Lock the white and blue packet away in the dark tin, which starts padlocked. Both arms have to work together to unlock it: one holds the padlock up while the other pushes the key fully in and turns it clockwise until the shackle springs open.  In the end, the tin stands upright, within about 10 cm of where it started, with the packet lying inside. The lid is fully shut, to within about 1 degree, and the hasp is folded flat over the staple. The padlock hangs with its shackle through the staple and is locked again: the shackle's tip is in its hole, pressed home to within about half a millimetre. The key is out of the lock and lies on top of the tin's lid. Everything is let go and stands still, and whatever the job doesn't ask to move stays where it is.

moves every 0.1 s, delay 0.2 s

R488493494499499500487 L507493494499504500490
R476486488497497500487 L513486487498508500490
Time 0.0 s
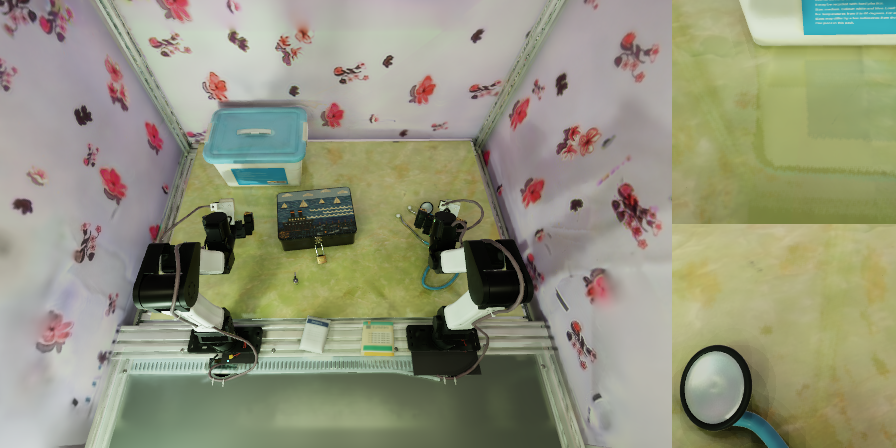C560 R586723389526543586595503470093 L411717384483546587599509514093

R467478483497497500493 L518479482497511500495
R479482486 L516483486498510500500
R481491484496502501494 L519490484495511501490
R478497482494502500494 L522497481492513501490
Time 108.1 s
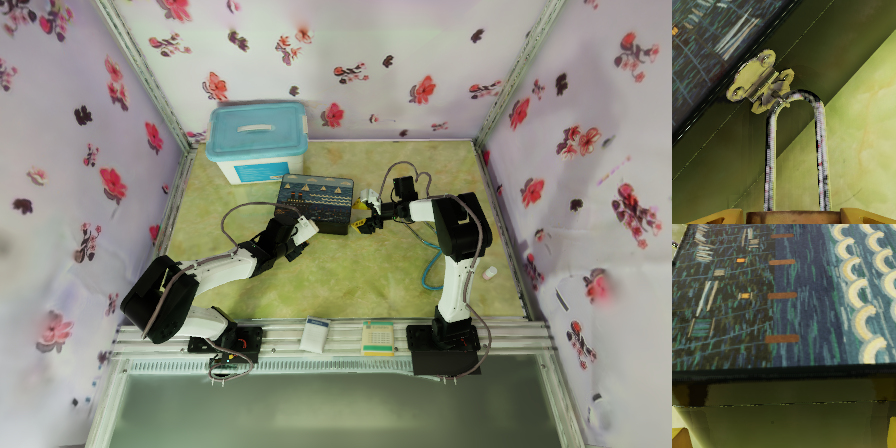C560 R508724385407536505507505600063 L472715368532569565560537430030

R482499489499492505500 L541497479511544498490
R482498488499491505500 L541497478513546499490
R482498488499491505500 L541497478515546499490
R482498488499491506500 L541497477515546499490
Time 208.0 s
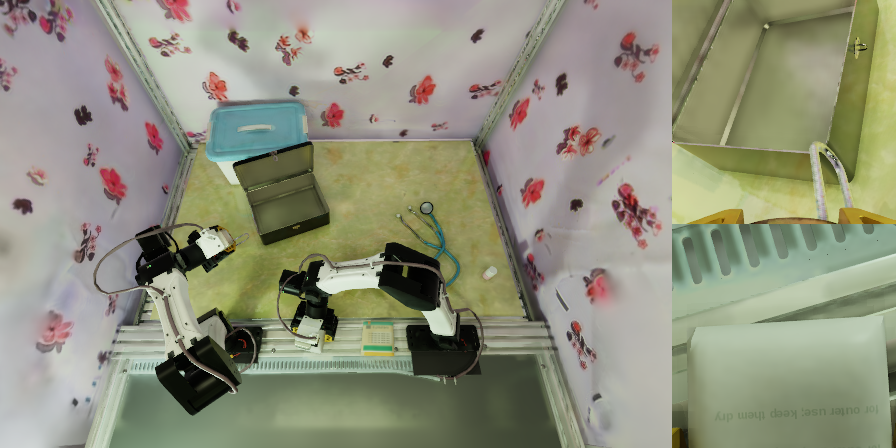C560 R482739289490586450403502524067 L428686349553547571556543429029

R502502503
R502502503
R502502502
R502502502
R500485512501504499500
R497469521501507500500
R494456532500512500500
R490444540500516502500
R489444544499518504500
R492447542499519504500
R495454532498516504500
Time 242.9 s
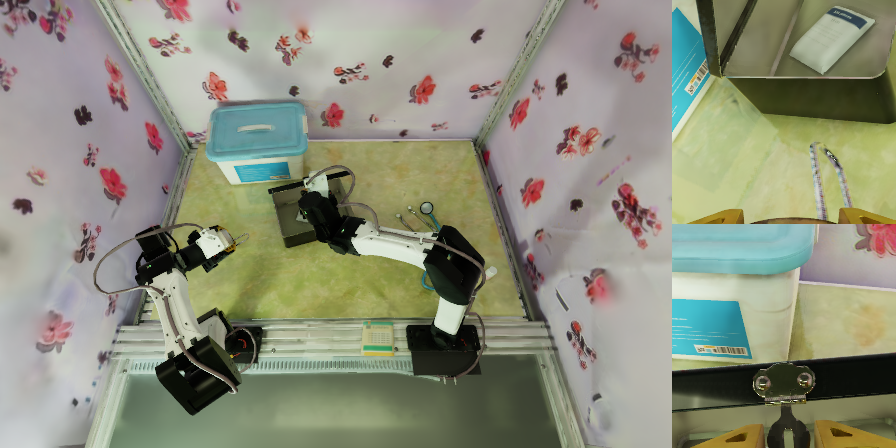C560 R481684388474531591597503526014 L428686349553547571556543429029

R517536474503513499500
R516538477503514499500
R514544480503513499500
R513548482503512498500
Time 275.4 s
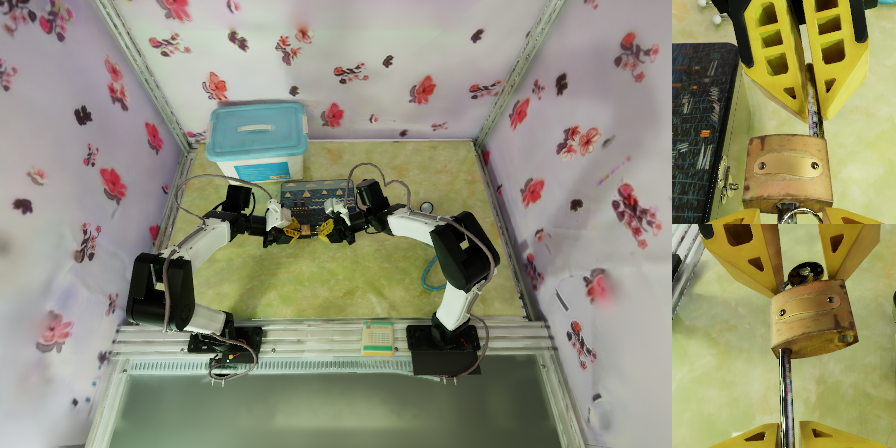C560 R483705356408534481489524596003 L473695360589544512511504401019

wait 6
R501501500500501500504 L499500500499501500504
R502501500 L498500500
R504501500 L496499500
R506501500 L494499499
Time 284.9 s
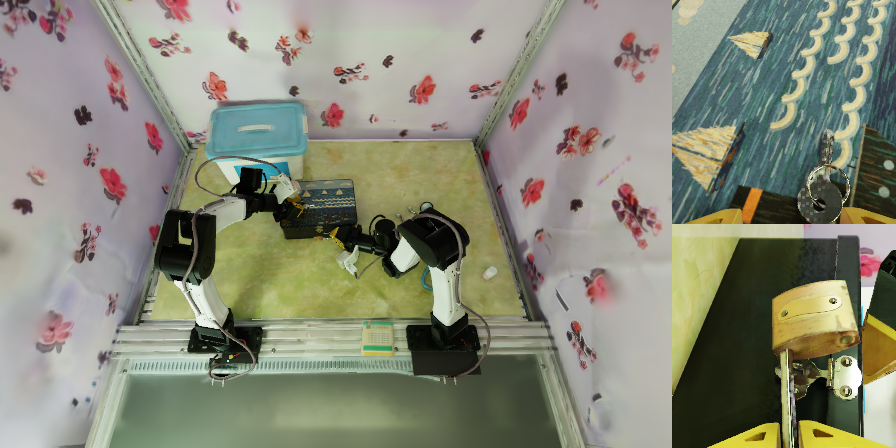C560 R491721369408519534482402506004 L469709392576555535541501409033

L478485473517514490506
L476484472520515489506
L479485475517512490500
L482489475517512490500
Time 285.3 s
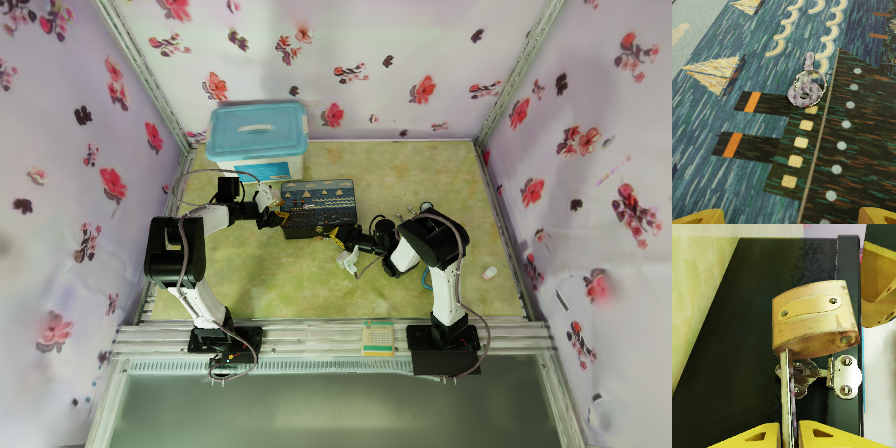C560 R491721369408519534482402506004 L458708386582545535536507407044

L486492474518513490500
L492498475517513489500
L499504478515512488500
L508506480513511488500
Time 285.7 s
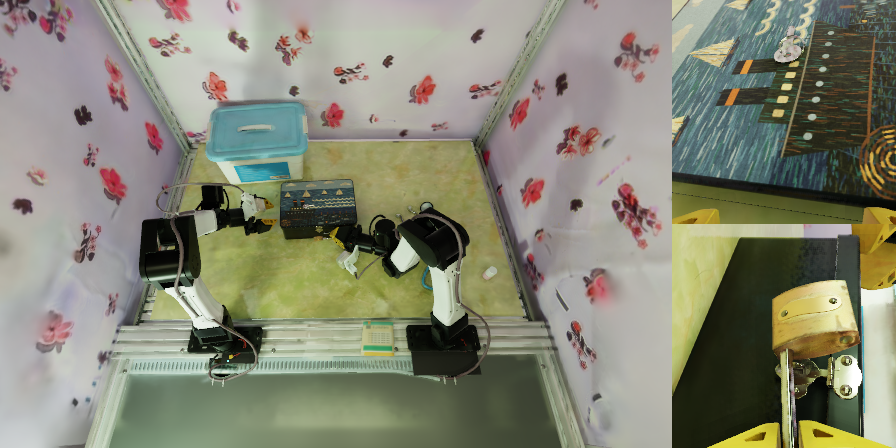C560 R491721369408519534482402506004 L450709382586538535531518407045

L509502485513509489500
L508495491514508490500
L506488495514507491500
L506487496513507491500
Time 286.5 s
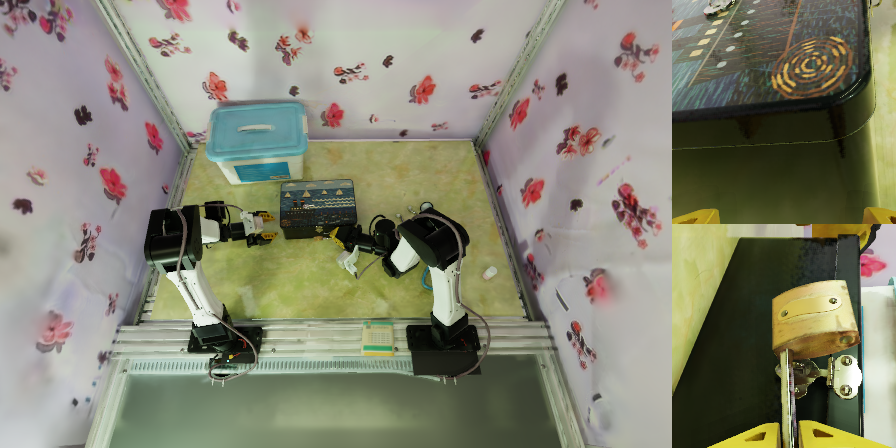C560 R491721369408519534482402506004 L450720376591527532525527407045

L506487493506506492500
L506488493505506492500
L506488493505505492500
L506487492505505492500
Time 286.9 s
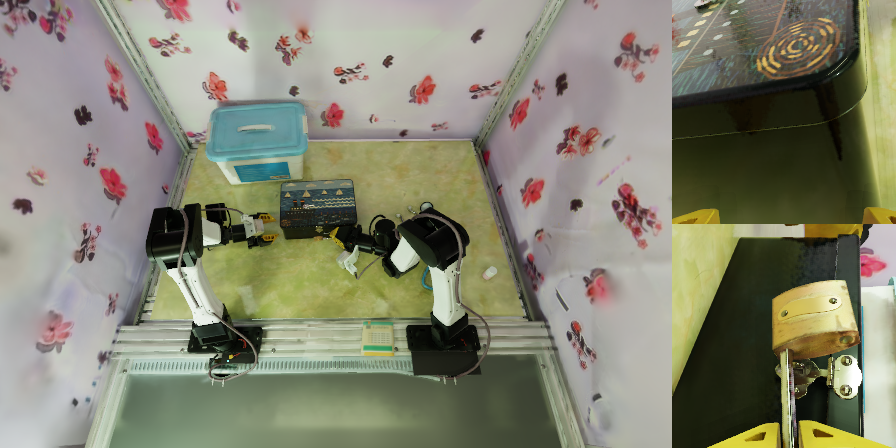C560 R491721369408519534482402506004 L450721376591526532524530408045

L506485492504505492500
L505484493504506492500
L505484493503506492500
L505485492503506493500
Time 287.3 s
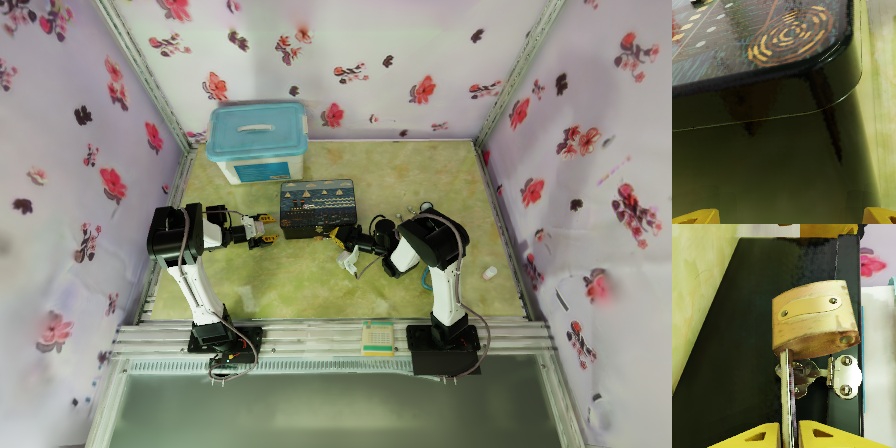C560 R491721369408519534482402506004 L450722376591524533525531408045

L505484493503505493500
L505484493503505493500
L505484493503505493500
L505484493503505493500
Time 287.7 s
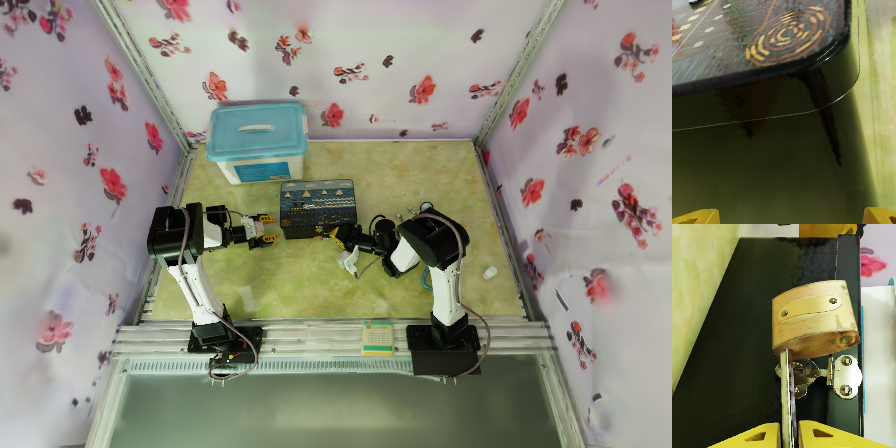C560 R491721369408519534482402506004 L450722376591524533524531408045

L505484492502505493500
L505484492502505493500
L505485492502505493500
L505485492502505493500
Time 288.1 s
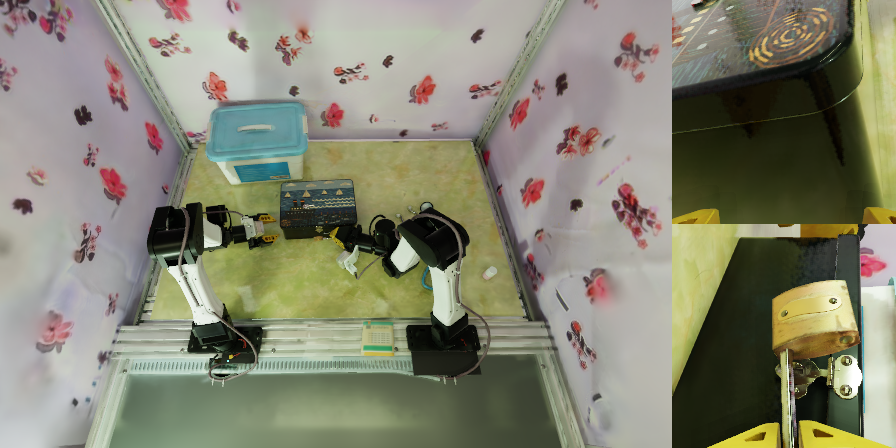C560 R491721369408519534482402506004 L450722376591524533524532409045

L505485492502505493500
L505485492502505493500
L505485492502505493500
L505485493502505494500
L504487494502504495500
L503489496502503496500
L502491497502502497500
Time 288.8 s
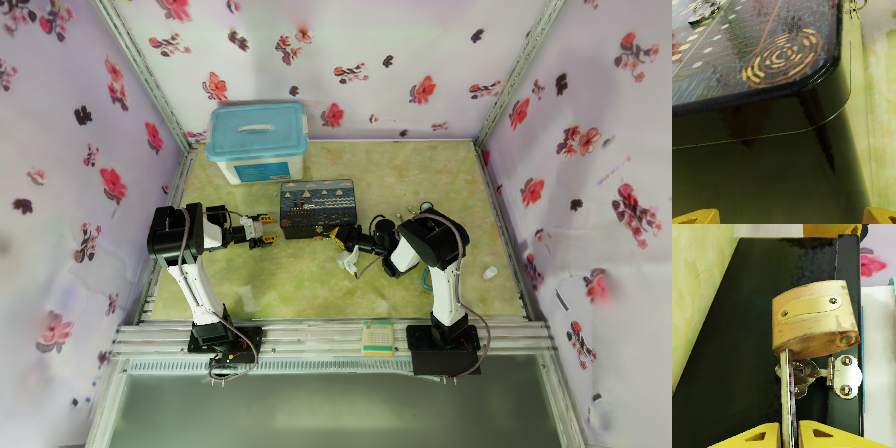C560 R491721369408519534482402506004 L451721375593521531524532408045

L502492498502502498500
L501492499
L501492499
L501492499
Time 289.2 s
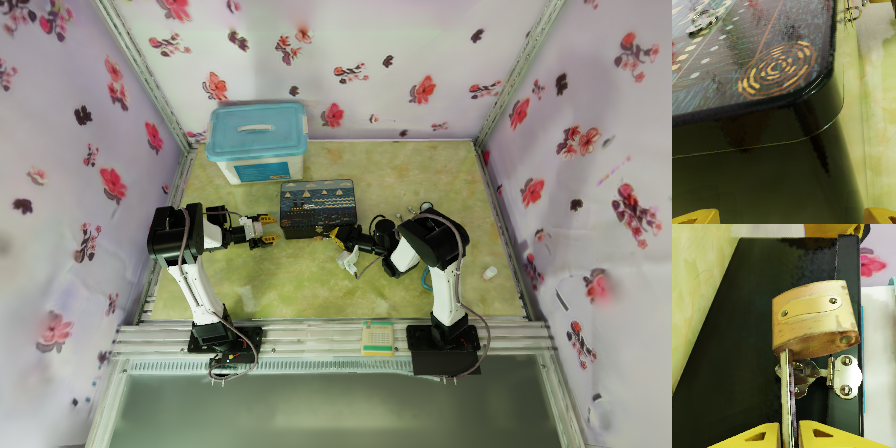C560 R491721369408519534482402506004 L451720375593519530523531408045

L501493499
L501492499
L501492499
L501493499
R498500500500499500490 L501493499
R496499501500498500497 L501493499
R495499502 L501493499
R493498502 L501492499
R492498503 L501492499
R492499503 L501493499
R493500502 L501493499
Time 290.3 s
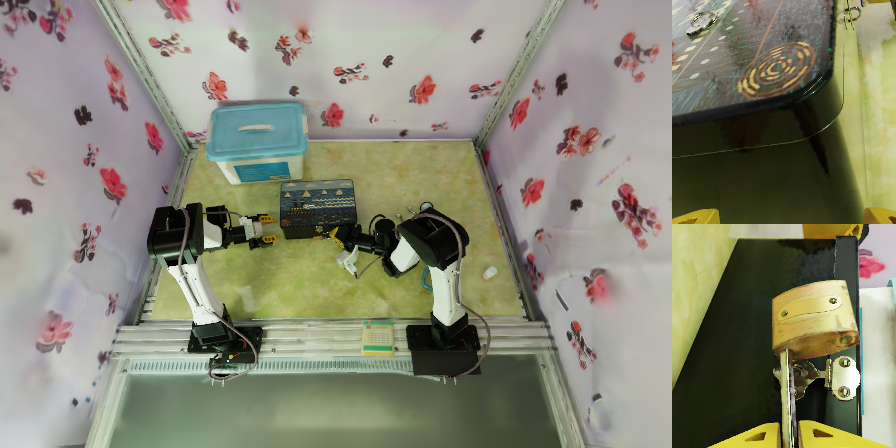C560 R490721369408519534482402505004 L451720375593519530523531408045

R493501502 L501493499
R493502502 L501492499
R493503502 L501493499
R493503501 L501493499
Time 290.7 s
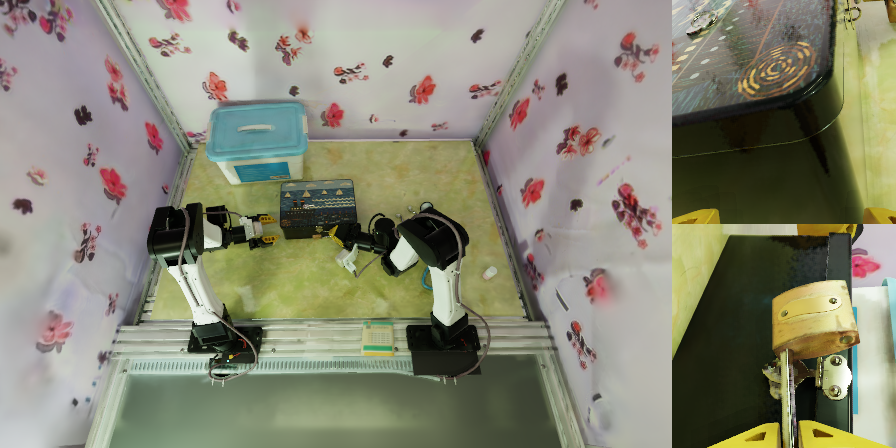C560 R490720370408518534483402504004 L451720375593519530523531408045

R494503501 L501493499
R494503501 L501492499
R494503500 L501493499
R494503500 L501493499
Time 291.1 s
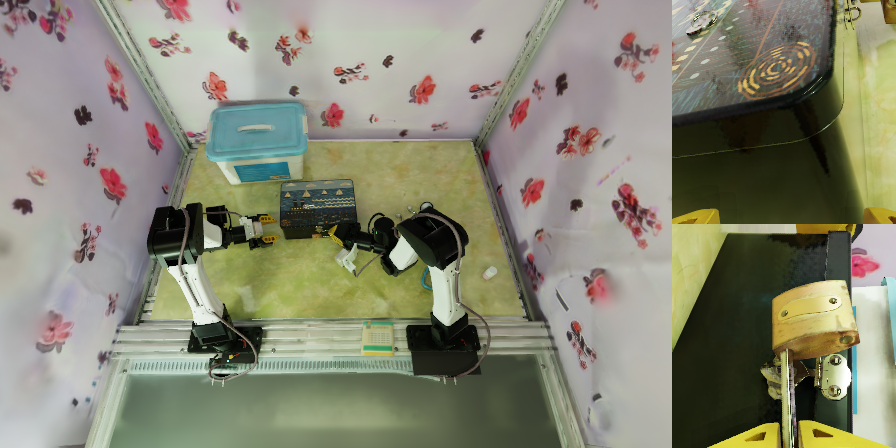C560 R490720370408518534483402504004 L451720375593519530523531408045

R494503500 L501493500
R494503500 L501493500
R494503500 L501493500
R494503500 L501494500
R495503500 L501493500
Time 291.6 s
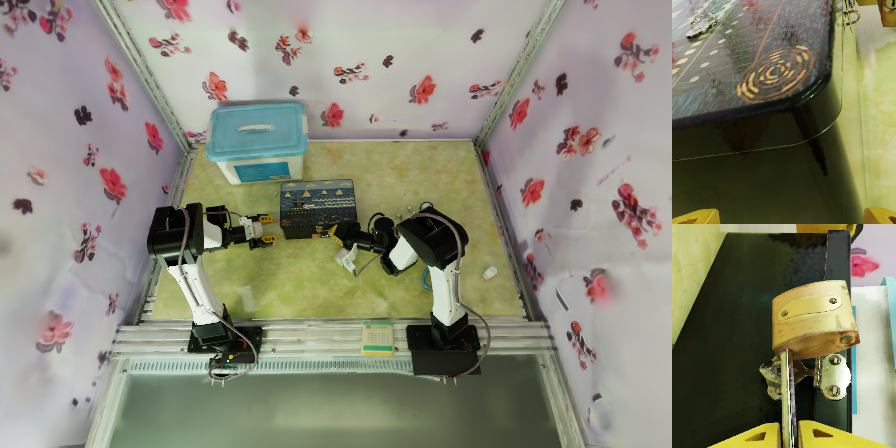C560 R489720371408518534483402504004 L451720375594518530523531408045

R497503499 L501494499
R499503499 L501494499
R499502499 L501494500
R499502499 L501494500
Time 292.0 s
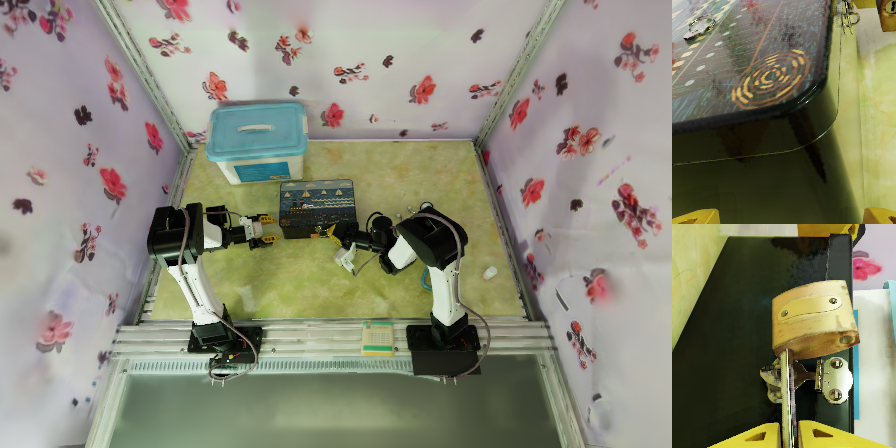C560 R488720371407518533482402505004 L451720375594518530523531408045

L501494500
L501494500
L501494500
L501494500
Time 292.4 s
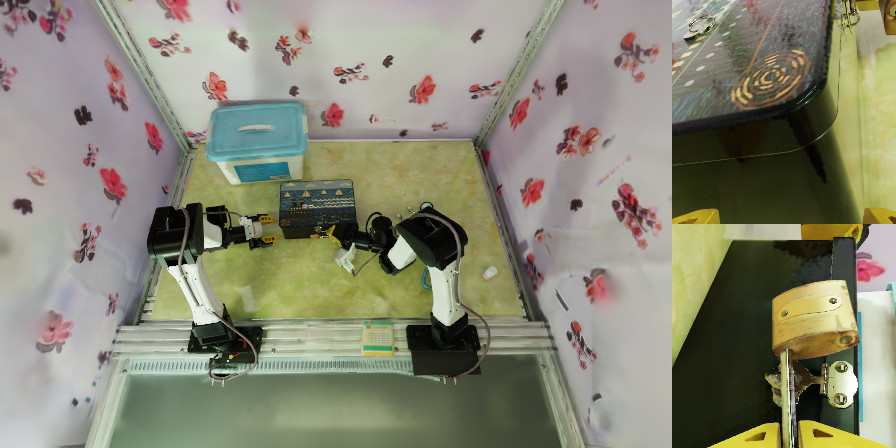C560 R488721370407519533482402506004 L451720375594518530523531408045

L501494500
L500494501
L500495501
L500495501
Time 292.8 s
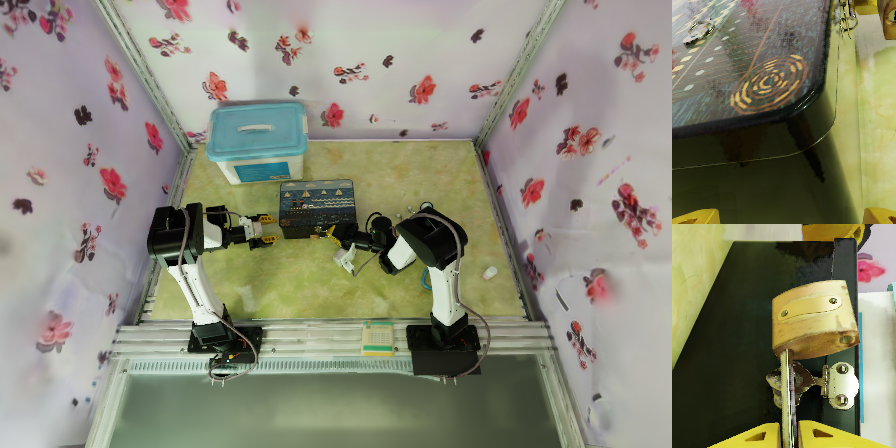C560 R488721370407519532482402506004 L451720374594518529523531408045

L500495501
L500495501
L500495501
L500495501
L500496501
L500498501
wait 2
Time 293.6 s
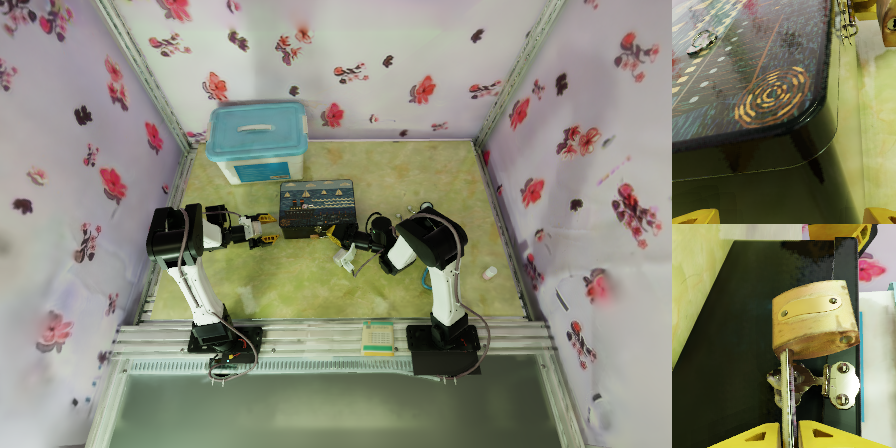C560 R488721370407519533482402506004 L451718374594517529522533408045

hold
R500500499500500498497
R500499498
R500498497500500496497
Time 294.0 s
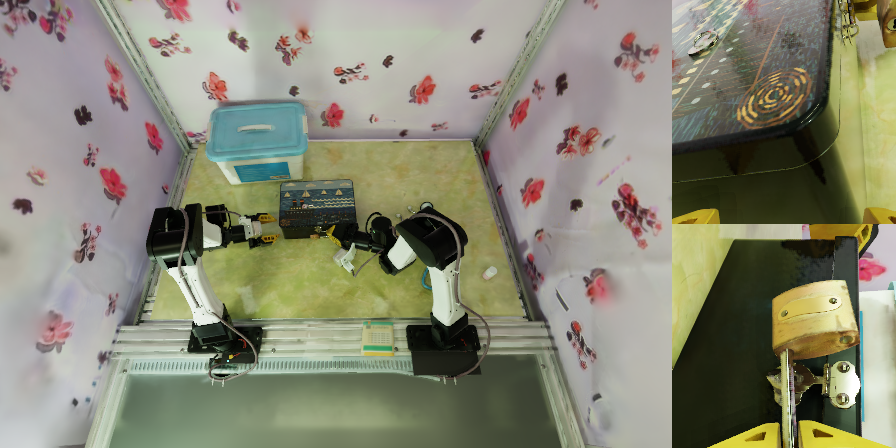C560 R488721370408519533481402506004 L451718374594517529522533408045

R499494498502500496497
R498491499503500497497
R497486500504500499497
R497485502504500500497
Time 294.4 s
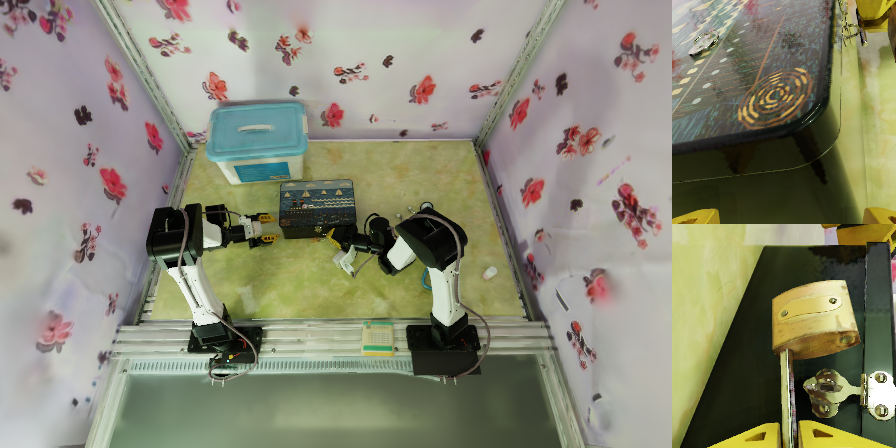C560 R488725369409525532477403509003 L451718374594517529522533408045

R497484503505500501497
R497482503505500501497
R497481503505499502497
R498481504505499502497
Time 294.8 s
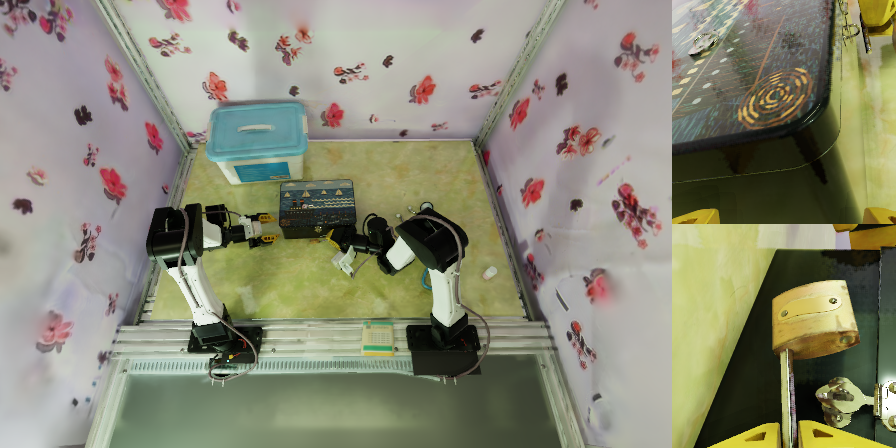C560 R488726369409528532474404510003 L451718374594517529522533408045

R498481504505499502497
R498481504505499503497
R499482503505499503497
R499481503505499503497
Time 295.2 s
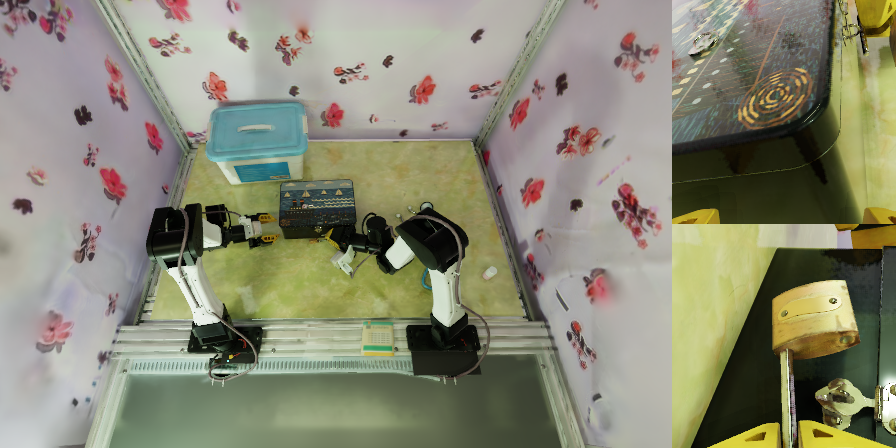C560 R487726369410528532473404510003 L451718374594517529522533408045

R499481503505499503497
R499482503505499503497
R499482503505499503497
R499482503505499503497
R499482502505499503497
R499482502505499503497
R500483502504499502497
R500484502504499502497
R500485502504500502497
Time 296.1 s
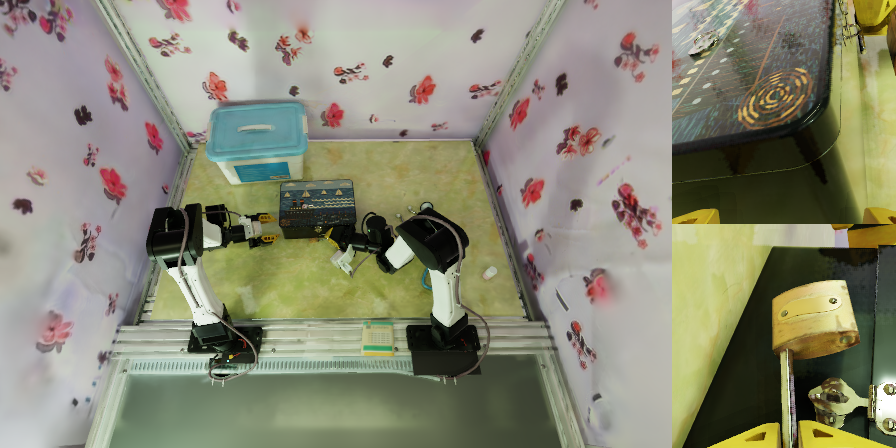C560 R487725370410528532474404509003 L451718374594517529522533408045

R499486502503499502497
R500487502503500502497
R500487502503500502497
R500487501503500502497
R500487501503500502497
R500487501503500502497
R500487501503500502497
R500487501503500502497
R500489501503500502497
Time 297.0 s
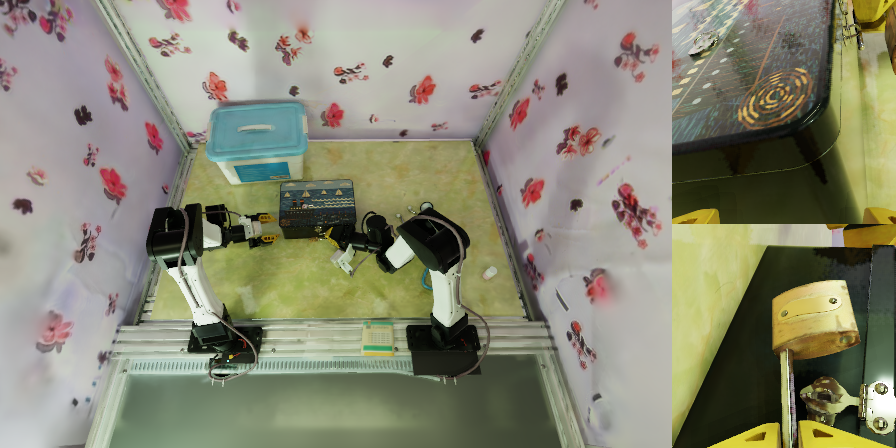C560 R487724370409528532474404508003 L451718374594517529522533408045

R501494501
R501498500
hold
hold
